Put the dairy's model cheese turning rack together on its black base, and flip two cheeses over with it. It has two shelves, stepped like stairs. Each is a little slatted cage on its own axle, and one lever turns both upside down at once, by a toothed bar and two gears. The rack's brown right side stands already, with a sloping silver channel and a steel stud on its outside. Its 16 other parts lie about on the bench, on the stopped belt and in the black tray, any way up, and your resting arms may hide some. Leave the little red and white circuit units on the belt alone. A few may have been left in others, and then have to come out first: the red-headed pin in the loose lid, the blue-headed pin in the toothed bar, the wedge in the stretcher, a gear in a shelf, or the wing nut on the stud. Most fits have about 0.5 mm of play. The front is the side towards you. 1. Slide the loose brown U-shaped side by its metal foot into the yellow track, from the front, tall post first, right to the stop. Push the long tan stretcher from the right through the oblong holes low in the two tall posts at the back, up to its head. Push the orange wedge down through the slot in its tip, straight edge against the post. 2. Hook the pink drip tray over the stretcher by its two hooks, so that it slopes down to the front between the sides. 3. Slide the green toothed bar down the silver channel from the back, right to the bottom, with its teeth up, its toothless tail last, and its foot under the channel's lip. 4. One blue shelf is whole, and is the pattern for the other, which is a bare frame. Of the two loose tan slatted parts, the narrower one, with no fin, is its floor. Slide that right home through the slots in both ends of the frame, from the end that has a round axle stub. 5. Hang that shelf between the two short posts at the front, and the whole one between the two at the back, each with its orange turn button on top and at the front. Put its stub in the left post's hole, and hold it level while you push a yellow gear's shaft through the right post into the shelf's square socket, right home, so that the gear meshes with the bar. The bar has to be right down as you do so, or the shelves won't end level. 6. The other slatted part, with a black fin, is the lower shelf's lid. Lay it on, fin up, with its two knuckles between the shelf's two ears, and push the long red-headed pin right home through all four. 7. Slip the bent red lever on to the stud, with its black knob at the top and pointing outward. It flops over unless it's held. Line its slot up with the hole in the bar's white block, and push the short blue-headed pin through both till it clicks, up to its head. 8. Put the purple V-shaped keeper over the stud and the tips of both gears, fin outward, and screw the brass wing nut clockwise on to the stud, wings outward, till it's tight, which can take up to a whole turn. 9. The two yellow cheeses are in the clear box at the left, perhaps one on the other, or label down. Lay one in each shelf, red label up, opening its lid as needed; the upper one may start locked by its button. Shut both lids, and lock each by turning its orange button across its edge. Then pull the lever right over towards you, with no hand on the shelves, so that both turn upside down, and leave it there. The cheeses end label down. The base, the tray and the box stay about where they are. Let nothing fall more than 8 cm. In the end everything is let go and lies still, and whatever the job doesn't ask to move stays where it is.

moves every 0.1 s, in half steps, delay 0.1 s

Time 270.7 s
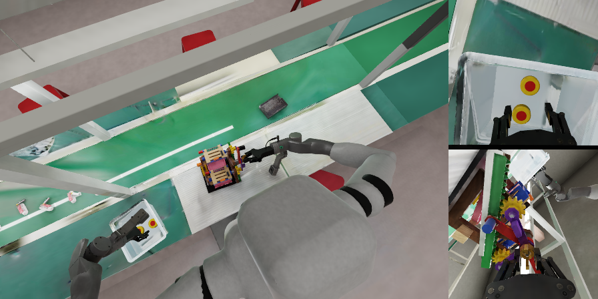C573 R522719303405500467523430433023e636669288 L412735231517596521576501435057e428615166

R501502498482500492490
R501502498462498486490
R501502498441498479490
R501504498436498478490
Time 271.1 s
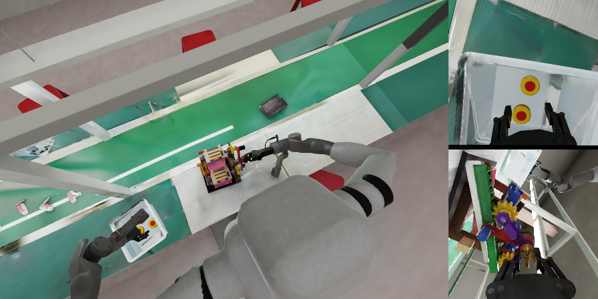C573 R522719303405500468517413453022e636668289 L412735231517596521576501435057e428615166

R501504498438498476490
R501504498438498476490
R499504497436500476490
R501504498450500480490
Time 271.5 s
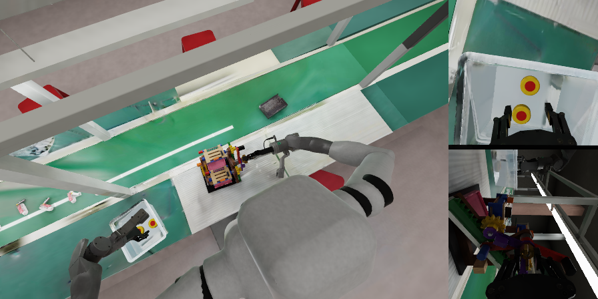C573 R521719303405500468501400500022e635669290 L412735231517596521576501435057e428615166

R501504498462498486490
R501504498472498489490
R501504498478500491490
R501502498480500491490
